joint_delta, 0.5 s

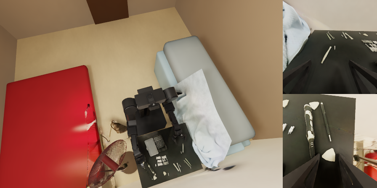R joints -17 3 -8 -85 -6 15 66, 510 -232 5, 58 11 -81, 13 -99 -4, 50. L joints -5 -5 0 104 5 0 -31, 440 224 53, 93 -1 -37, -1 -100 -1, 99. Camera 384 -202 1591, -37 11 -92, 30 96 0

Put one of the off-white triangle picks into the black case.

R500499504505505499498491
